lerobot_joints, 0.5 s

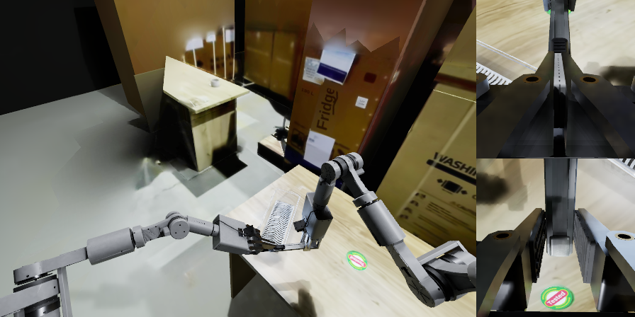R joints -66 95 86 -97 16 115 -68, 454 -223 146, -1 -1 -100, 100 9 -1, 20. L joints 48 99 -42 -67 -68 33 41, 445 -101 151, 8 -84 -53, -100 -10 0, 0. Torso joints 232. Base. Camera 57 1 838, 77 0 -64, 1 -100 0
{"right_j1.pos": -65.8, "right_j2.pos": 95.4, "right_j3.pos": 86.2, "right_j4.pos": -97.2, "right_j5.pos": 15.7, "right_j6.pos": 115.3, "right_j7.pos": -68.4, "right_grip.pos": 25, "left_j1.pos": 48.1, "left_j2.pos": 99.5, "left_j3.pos": -41.7, "left_j4.pos": -66.7, "left_j5.pos": -67.7, "left_j6.pos": 33.2, "left_j7.pos": 41.2, "left_grip.pos": 0, "t1.pos": 232.0, "forward.pos": 0.0, "left.pos": 0.0, "turn_left.pos": 0.0}

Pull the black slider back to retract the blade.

{"right_j1.pos": -65.8, "right_j2.pos": 95.5, "right_j3.pos": 86.0, "right_j4.pos": -97.4, "right_j5.pos": 16.0, "right_j6.pos": 115.2, "right_j7.pos": -68.4, "right_grip.pos": 0, "left_j1.pos": 44.4, "left_j2.pos": 101.3, "left_j3.pos": -37.7, "left_j4.pos": -62.8, "left_j5.pos": -69.3, "left_j6.pos": 29.9, "left_j7.pos": 39.0, "left_grip.pos": 0, "t1.pos": 232.0, "forward.pos": -0.2, "left.pos": 0.0, "turn_left.pos": 0.0}
